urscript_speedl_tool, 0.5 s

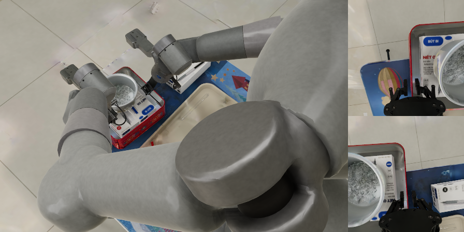R -65 948 646, -25 93 27, 74 0 67, 19. L -198 948 512, -12 99 12, 73 0 68, 18. Camera 1003, 0 86 50, 100 0 0

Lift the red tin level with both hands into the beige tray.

speedl(in_tool([0.000, 0.000, 0.000, 0.00, 0.00, -0.01]), a=5) # right
rq_move(255) # right
speedl(in_tool([0.000, -0.001, 0.000, 0.00, 0.02, 0.01]), a=5) # left
rq_move(255) # left
